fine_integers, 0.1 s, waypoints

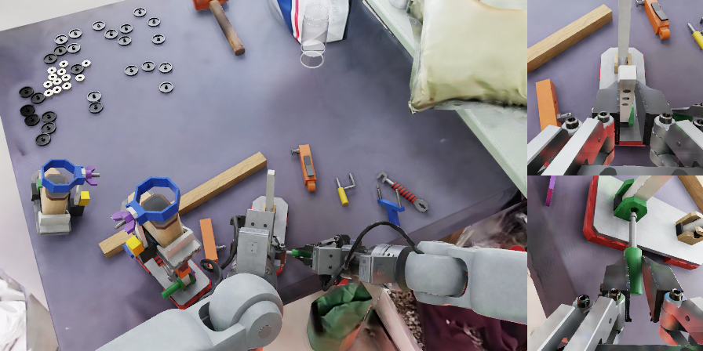R 497 -206 40, 65 46 -61, 76 -42 49, 14. L 530 -142 138, 66 -40 -64, -53 -85 -1, 15. Camera 107 52 1030, 50 -23 -84, -42 -91 0
49703,-20562,3957,22380,16728,13792,1418,53001,-14218,13824,25539,-7300,11996,1471

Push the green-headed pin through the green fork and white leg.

50038,-19910,4065,22371,16723,13799,0,52996,-14218,13854,25589,-7362,12027,116
